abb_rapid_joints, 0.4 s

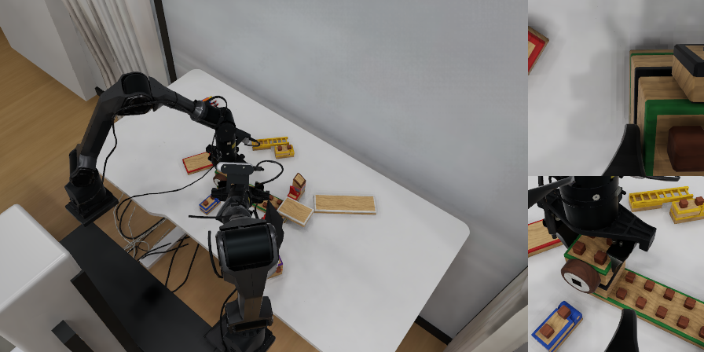R joints 49 81 -28 43 -18 -34, 254 -50 223, 64 50 -58, 62 -79 0, 64. L joints -32 123 -78 4 48 -44, 339 98 76, 1 0 -100, 17 -99 0, 63. Camera -242 -561 1182, 46 40 -79, 66 -75 0
T_ROB_R: MoveAbsJ [49.4,81.1,-28.4,42.8,-17.8,-34.5], vmax, fine, tool0;
T_ROB_R: g_MoveTo 64.5;
T_ROB_L: MoveAbsJ [-32.3,123.5,-78.5,3.6,48.2,-44.5], vmax, fine, tool0;
T_ROB_L: g_MoveTo 63.2;

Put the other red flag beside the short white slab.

T_ROB_R: g_MoveTo 64.9;
T_ROB_L: MoveAbsJ [-32.3,124.1,-78.5,3.6,48.1,-44.8], vmax, fine, tool0;
T_ROB_L: g_MoveTo 22.0;
